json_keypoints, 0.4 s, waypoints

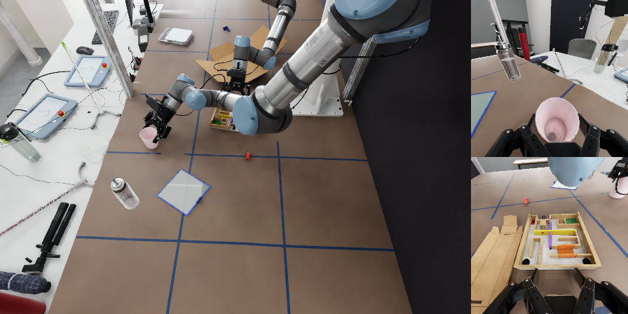R 414 62 13, 11 58 -81, 98 -18 0, 79. L 801 345 61, 58 57 -58, 70 -71 0, 88. Camera 372 1111 1020, 2 -57 -82, -100 -3 -1
{"right": {"points": [401.1, -7.5, 110.1, 365.3, 71.2, 13.2, 463.0, 53.0, 13.2]}, "left": {"points": [731.0, 275.7, 129.9, 838.5, 306.4, 60.6, 763.0, 383.0, 60.9]}}

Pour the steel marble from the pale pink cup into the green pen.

{"right": {"points": [401.1, -7.4, 110.2, 365.2, 71.3, 13.2, 463.2, 52.8, 13.3]}, "left": {"points": [733.0, 278.4, 130.6, 840.5, 309.2, 61.4, 765.0, 385.7, 61.6]}}
